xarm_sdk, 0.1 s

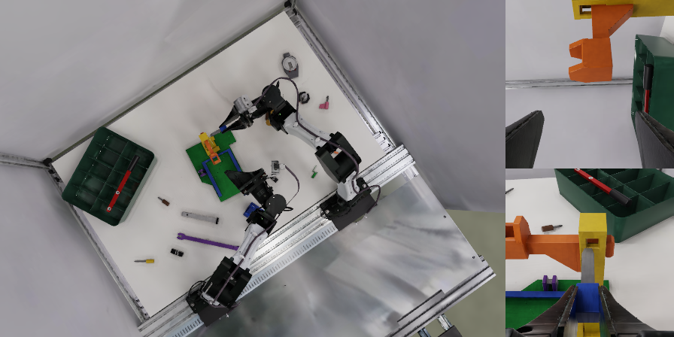R 445 -64 220, 10 99 0, 99 -10 0, 16. L 308 -1 212, 99 10 -3, -3 0 -100, 67. Camera 205 -15 1425, 6 -4 -100, -56 -83 0
right.set_servo_cartesian([445.5, -63.6, 219.5, -40.5, -89.6, -55.3])
right.set_gripper_position(160)
left.set_servo_cartesian([308.1, -1.3, 212.5, -91.9, 0.2, -84.1])
left.set_gripper_position(671)

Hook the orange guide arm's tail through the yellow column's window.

right.set_servo_cartesian([447.7, -56.5, 218.5, 5.7, -88.8, -102.0])
right.set_gripper_position(4)
left.set_servo_cartesian([308.2, -1.2, 212.3, -92.0, 0.2, -84.1])
left.set_gripper_position(670)
